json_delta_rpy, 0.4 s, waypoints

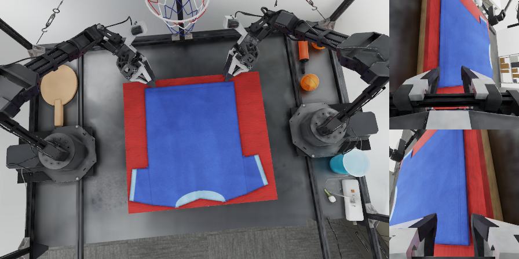R 197 -130 143, -54 64 -55, 70 -2 -72, 40. L 195 116 151, -55 -63 -54, -69 0 72, 42. Camera -127 9 938, 18 -2 -98, -9 -100 0

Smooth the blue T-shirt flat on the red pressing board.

{"right": {"position": {"x": -28.4, "y": -29.0, "z": 29.0}, "rotation": {"roll": 0.3, "pitch": -3.1, "yaw": 0.1}, "grip": 0.52}, "left": {"position": {"x": -28.3, "y": 29.7, "z": 27.5}, "rotation": {"roll": -0.5, "pitch": -3.3, "yaw": 0.4}, "grip": 0.52}}
